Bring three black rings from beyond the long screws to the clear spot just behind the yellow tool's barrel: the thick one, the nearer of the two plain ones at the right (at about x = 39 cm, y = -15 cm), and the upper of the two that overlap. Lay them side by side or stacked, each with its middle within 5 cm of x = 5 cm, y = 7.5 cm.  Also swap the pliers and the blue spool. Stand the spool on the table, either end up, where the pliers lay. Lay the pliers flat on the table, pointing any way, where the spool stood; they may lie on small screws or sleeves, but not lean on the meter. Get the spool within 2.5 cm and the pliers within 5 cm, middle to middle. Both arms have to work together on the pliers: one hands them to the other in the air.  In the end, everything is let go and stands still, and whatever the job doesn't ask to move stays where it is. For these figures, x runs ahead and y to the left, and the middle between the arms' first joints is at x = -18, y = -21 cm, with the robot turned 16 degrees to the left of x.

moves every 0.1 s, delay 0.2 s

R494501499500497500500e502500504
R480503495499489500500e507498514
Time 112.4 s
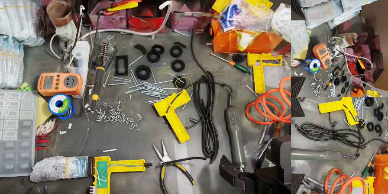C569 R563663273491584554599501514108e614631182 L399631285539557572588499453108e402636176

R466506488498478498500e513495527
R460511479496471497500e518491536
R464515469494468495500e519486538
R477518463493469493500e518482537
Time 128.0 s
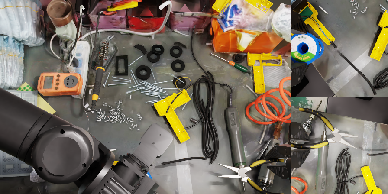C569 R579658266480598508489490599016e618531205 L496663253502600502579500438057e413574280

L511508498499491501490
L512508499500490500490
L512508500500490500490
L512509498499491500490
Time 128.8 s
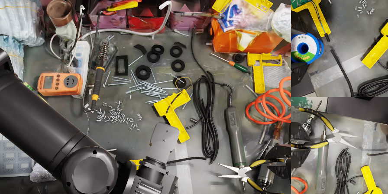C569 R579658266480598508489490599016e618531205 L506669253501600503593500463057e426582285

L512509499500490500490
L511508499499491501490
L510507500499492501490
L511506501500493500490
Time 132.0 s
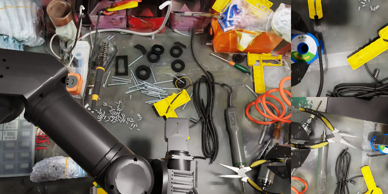C569 R579658266480598508489490599016e618531205 L518678259500600503600500491057e440595287

L501500502
L501500502
L501500502
L501500502
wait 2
L500500502
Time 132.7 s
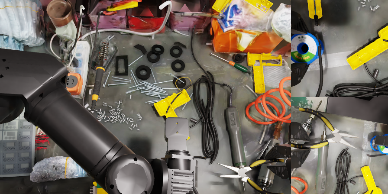C569 R579658266480598508489490599016e618531205 L518678259500600503600500491057e440595287

L500500503
L500500503500499500522
L500500503500499500521
L499500501500500500519
L498501498499501501508
L498501497
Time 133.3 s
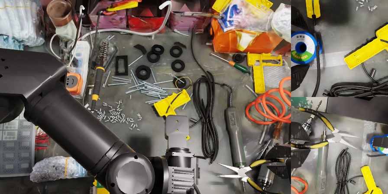C569 R579658266480598508489490599016e618531205 L519678261501600503600500492073e440595287

L498501498
L498501497
L498501497
L497496494
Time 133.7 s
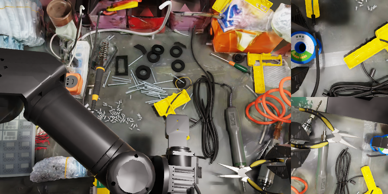C569 R579658266480598508489490599016e618531205 L519677261501600503600500492077e440594287

L496490491
L496488490
L495488490
L494489490
L493489490
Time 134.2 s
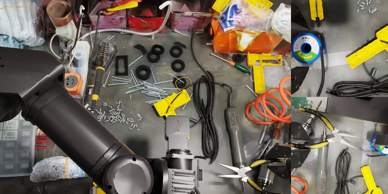C569 R579658266480598508489490599016e618531205 L518674259500600503600500492077e440593287

L493490491
L495495494
L497499496
L497500497
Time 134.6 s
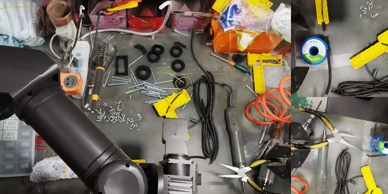C569 R579658266480598508489490599016e618531205 L516669257500600503600500492077e439592287

L497501497
L497501497
L497501496
L497501496
L497501497
L497501497
L497501497
L497501497
L497501497
L498501497
L499501498
hold
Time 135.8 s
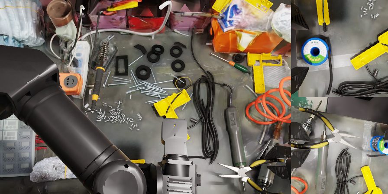C569 R579658266480598508489490599016e618531205 L516669256500600503600500492077e439591287

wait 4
L504499501501501498500e500500500
L516496506504504493500e499498500
L531490513507508487500e497496500
L543482519510512482500e495494500
L552474523514515478500e494492500
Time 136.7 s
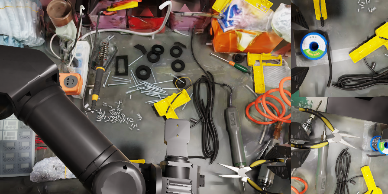C569 R579658266480598508489490599016e618531205 L521668257508600506599493487077e438591287

L556466520517519476500e494491500
L554461514518523477500e493490499
L549459507520526478500e492489499
L542460500521528480500e491488499
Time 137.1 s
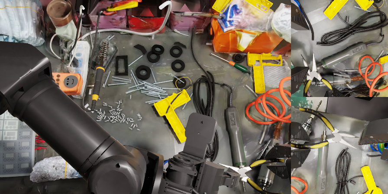C569 R579658266480598508489490599016e618531205 L544656263544588518584467457077e436588287

L530469491522530485500e491488498
L519479489522530489500e491488498
L508491488522530494500e491488498
L498503493522527499500e492489498
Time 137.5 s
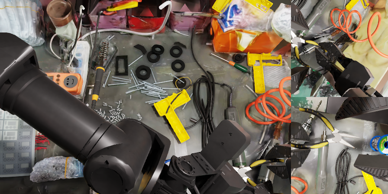C569 R579658266480598508489490599016e618531205 L560640259575565513544467417077e433584287

L490512498520524503500e493490498
L485518504518520506500e493490498
L483520511515516507500e494492498
L484518513512512507500e495493498
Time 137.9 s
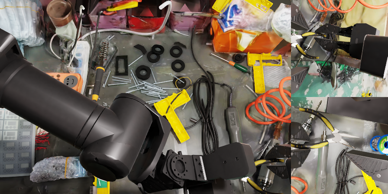C569 R579658266480598508489490599016e618531205 L559642254579562501505495400077e430579286

L487514514509507506500e496495498
L492508509506504504500e498497499
L497502505e498498499
L500498503
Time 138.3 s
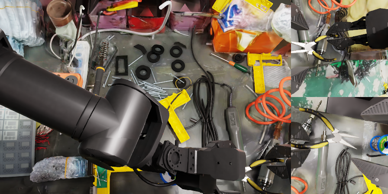C569 R579658266480598508489490599016e618531205 L553649258573568498489510401077e428577286

L500498502
L500498502
L501498502
L501498501
L501498501
L500499501
L500499501
L500499501
L500499501
L500499501
L500499501
R495496501 L501499501500500499485
R491492501 L501499501500500499485
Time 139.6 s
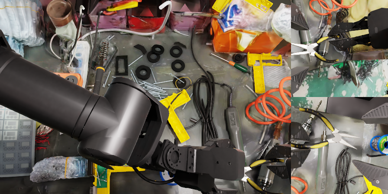C569 R579658266480598508489490599016e618531205 L552650259572569499487512402077e428577286

R488490501 L500500499499500500488
R489491501 L500500499499500500495
R488491501
R489490501
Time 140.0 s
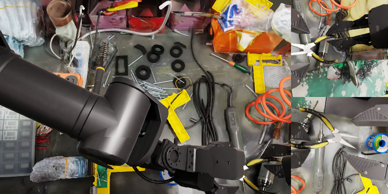C569 R575655266480598508490490599016e617530204 L552650259572569499487512402063e428577285

R489490501e491491502
R489491501e490490503
R490492500
R491493500
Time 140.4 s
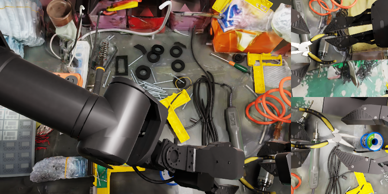C569 R571651267480598508490490599016e615528204 L552650259572569499487512402062e428577285

R494495500
R496496500
R496497500
R498498500e495495503 L500500500500500500460
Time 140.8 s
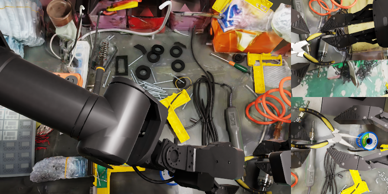C569 R567649267480598508489490599016e613526205 L553650259573569499487512401062e428577285

Re495496502 L500500500500500500460
L500500500500500500460
L500500501500500500461
L500500501500500500461
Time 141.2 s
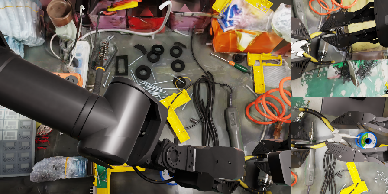C569 R567648267481598508489490599016e612525205 L553650259573569499487512401040e428577285

L500500501500500500461
R499500500500500500529
R499500500500500500529
R500500501500500500525
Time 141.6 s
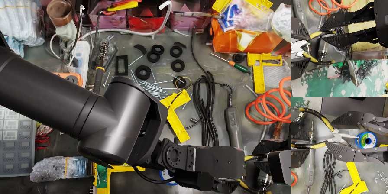C569 R567648267480598508489490599017e612525205 L552650259572569499487511401040e428577285

R500500501500500500511
hold
hold
hold
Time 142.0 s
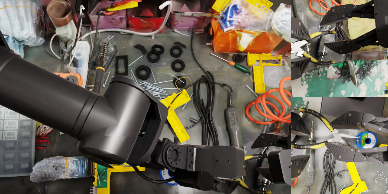C569 R567648267480598508489490599044e612525205 L553650259572569499487511401040e428577285

hold
R501497500
R501494499
R501492500
R501493500
R502494500
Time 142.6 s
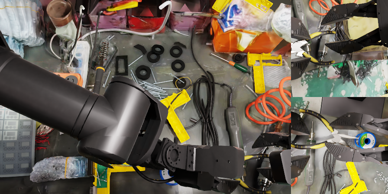C569 R567646267480598508489490599044e611525204 L553650259572569499487511401040e428577285

R502495500e492494495
R501495500e491493496
R502496500
R502496500
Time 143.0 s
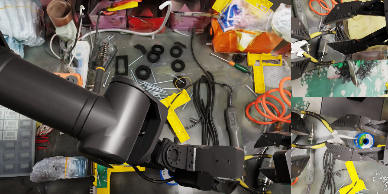C569 R567644267480598508489490599044e609523201 L553650259572569499487511401040e428577285

R501496500
R501496500
R501497500
R501498500
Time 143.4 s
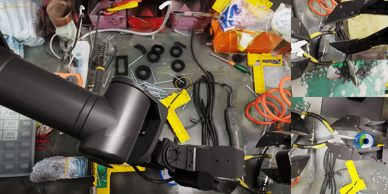C569 R567643267480598508489490599044e608522200 L553650259572569499487511401040e428577285

R500498499e492494499
R500497499e491494499
R502498500
R501498500
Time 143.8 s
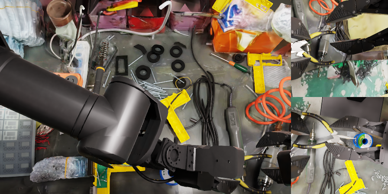C569 R567642267480598508489490599044e607521199 L553650259572569499487511401040e428577285

R501497500
R501497500
R501497500
R500497499
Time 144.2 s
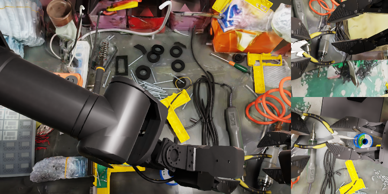C569 R567641266480598508489490599044e605520198 L553650259572569499487511401040e428577285

R500497500e492495499
Re493495500
R502500500
hold
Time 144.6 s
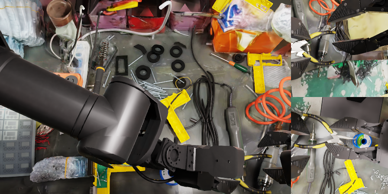C569 R567640266480598508489490599044e604520198 L553650259572569499487511401040e428577285

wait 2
L499499501e498501500
L496497506499498498490e490506498
L491495511497497496490e478512494
L485494515496495495490e468518490
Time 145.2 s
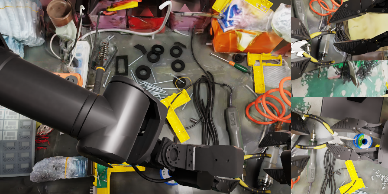C569 R567640266480598508489490599044e603519198 L552649260573569499488512401040e426578285

L479494521495493495490e461523484
L471497525495493495490e455525477
L463501529495491495490e451526469
L454507529495489496490e449525461
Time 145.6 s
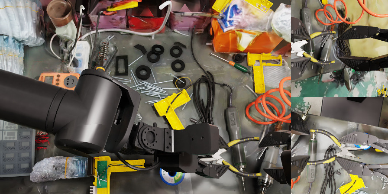C569 R567640266480598508489490599044e603519198 L545647269577564502497507400040e412585280

L446513526495488498490e450522453
L438519522495488500490e453517447
L433523518496488502490e458510442
L429526512496488505490e464504440
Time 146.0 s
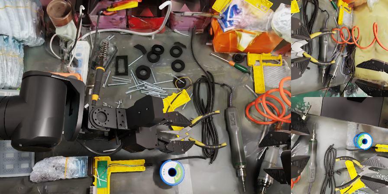C569 R567640266480598508489490599044e603519198 L524651283579561510513500401040e391594263

L429527504496489507490e471498441
L431526497496490508490e477492443
L435524492496492508490e483487448
L442521489496493508490e489485455
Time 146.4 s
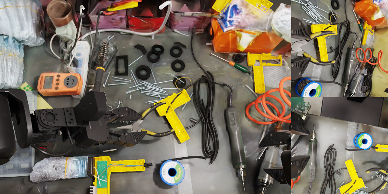C569 R567640266480598508489490599044e603519198 L494662289570568520530498405040e376595240

L452516488496494507490e493486464
L466511488497496505490e496488474
L481506492498498503490e498493486
L495502495e500497496
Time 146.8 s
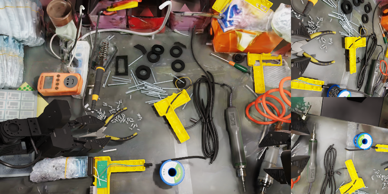C569 R567640266480598508489490599044e603519198 L471670286560577524539498408040e370590223

L501500498
L502499499
L502499499
L502499499
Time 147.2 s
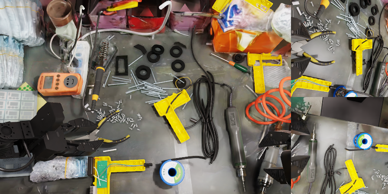C569 R567640266480598508489490599044e603519198 L467671285558578523541497409040e370588220

L502500498
L502500498
L502499498
L502499499
L501500499
L501500499
hold
L502499499
L502499499
L496501501500502500490
L491503504500504500490
L487505507500503500490
L488505506500503500490
L488505505500503500490
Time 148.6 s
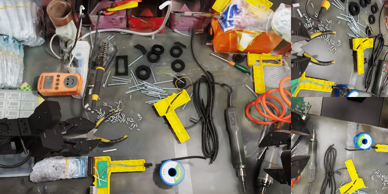C569 R567640266480598508489490599044e603519198 L465672286559578521537497407040e370588219

L488505506500503500490
L487505506499503500490
L489505505499503500490
L490505505500503500490
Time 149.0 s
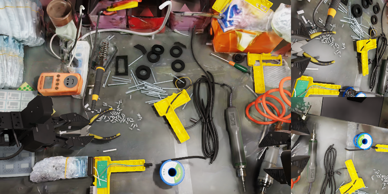C569 R567640266480598508489490599044e603519198 L460674289560578518532498405040e370588219

L490505505500503500490
L489505505499503500490
L489505505499504500490
L489505506500504500490
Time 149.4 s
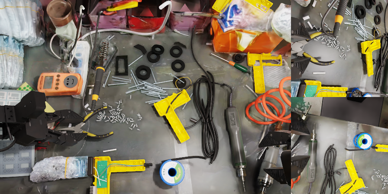C569 R567640266480598508489490599044e603519198 L455676291560579515528497404040e370589220

L489505506500503499490
L489505506500503499490
L490505505500503500490
L490505505500503500490
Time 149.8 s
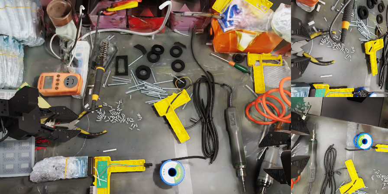C569 R567640266480598508489490599044e603519198 L450677294561578512522497403040e370590222

L490505505499504500490
L489506506499503500490
L490505507500503500490
L490505505500503500490
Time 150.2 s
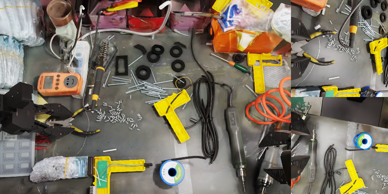C569 R567640266480598508489490599044e603519198 L445679296561579509518497402040e371591224

L493505504
L495505504
L497505503
L498505503
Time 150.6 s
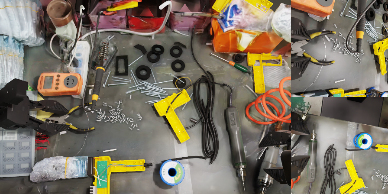C569 R567640266480598508489490599044e603519198 L441681299561579507515497401040e371592226

L498506502
L498506502
L498505502
L498505502
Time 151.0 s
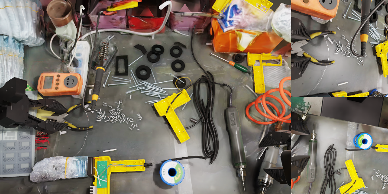C569 R567640266480598508489490599044e603519198 L439683301561579507515497401040e372593227

L500503501500501500521
L500503501500500500521
L500502501500500500519
L501501499499500500508
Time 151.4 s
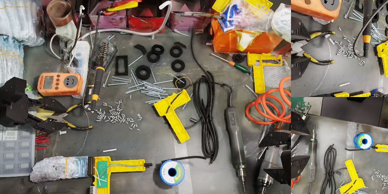C569 R567640266480598508489490599044e603519198 L438684301562579507514497401046e372594228

L502501499
L502501499
L503500500
L502500500
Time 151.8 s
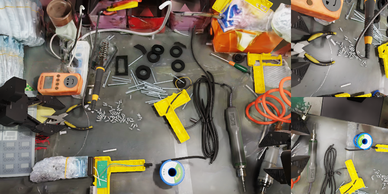C569 R567640266480598508489490599044e603519198 L438684301561579507514497401059e372594228

L503495497
L503489495
L503486494
L505486495500499500505
L507486496500498500505
